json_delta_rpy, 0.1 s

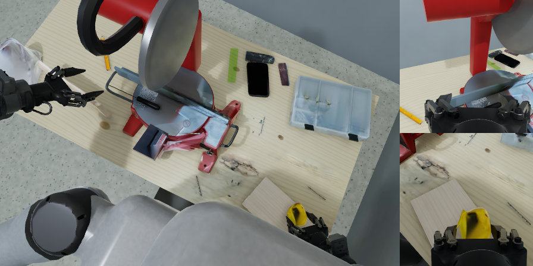R 241 -265 65, 40 35 -85, 66 -75 0, 65. L 293 452 308, 75 -32 -58, -38 -93 3, 89. Camera 100 19 1022, 25 13 -96, 44 -90 0

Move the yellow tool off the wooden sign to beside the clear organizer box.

{"right": {"position": {"x": 1.6, "y": -0.2, "z": 0.5}, "grip": 0.47}}
